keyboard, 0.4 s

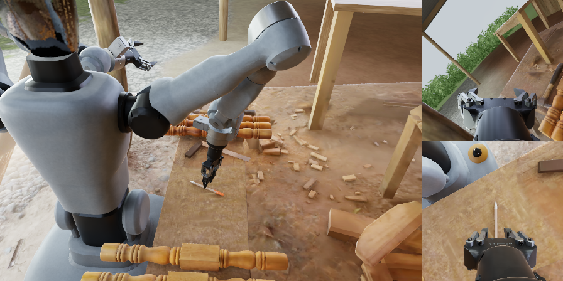R -13 752 765, -17 98 -5, 49 13 86, 39. L -247 415 1157, 42 22 88, 59 67 -45, 90. Camera 781, 0 59 81, 100 0 0

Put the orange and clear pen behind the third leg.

R> a2 f10 s1 x1 L> a1
